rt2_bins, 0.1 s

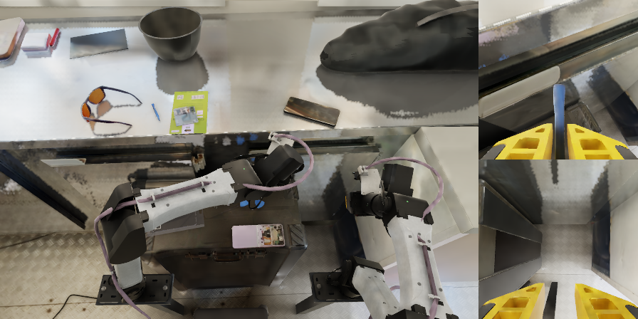R 214 -343 131, 50 2 -86, 4 -100 0, 21. L 295 -105 222, 73 -34 -60, -41 -91 2, 9. Camera -126 15 859, 56 -1 -83, -1 -100 1

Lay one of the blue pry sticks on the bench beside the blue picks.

0 128 128 128 128 128 128 200 125 125 117 129 128 135 255
